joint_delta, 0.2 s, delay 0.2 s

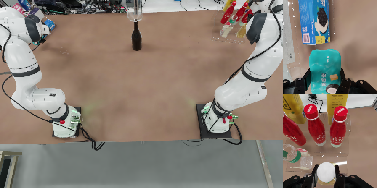R joints 5 15 -33 -119 43 155 -52, 614 -830 244, 48 -8 -87, -14 -99 2, 36. L joints 0 35 25 -113 44 169 8, 631 836 88, 26 49 -83, -43 -71 -55, 57. Camera -304 -4 1158, 37 -1 -93, -3 -100 -1

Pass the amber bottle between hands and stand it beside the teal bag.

R543362507349454551474464 L435467542440555533448499
